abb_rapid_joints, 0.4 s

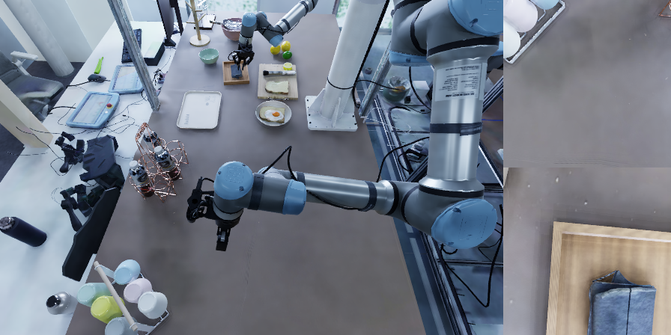R joints 43 -75 95 -65 110 -42, 521 -356 41, 19 4 -98, 96 19 20, 25. L joints -96 -86 -101 -92 -138 1, 488 819 289, 17 -3 -99, -6 -100 2, 88. Camera 392 1105 1033, 2 -57 -82, -100 -4 0
T_ROB_R: MoveAbsJ [43.5,-75.5,94.6,-65.2,110.3,-42.0], vmax, fine, tool0;
T_ROB_R: g_MoveTo 24.9;
T_ROB_L: MoveAbsJ [-96.4,-86.0,-100.6,-92.0,-138.1,1.1], vmax, fine, tool0;
T_ROB_L: g_MoveTo 87.6;

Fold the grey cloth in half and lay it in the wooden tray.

T_ROB_R: MoveAbsJ [44.9,-76.0,98.0,-68.5,111.3,-43.2], vmax, fine, tool0;
T_ROB_R: g_MoveTo 25.3;
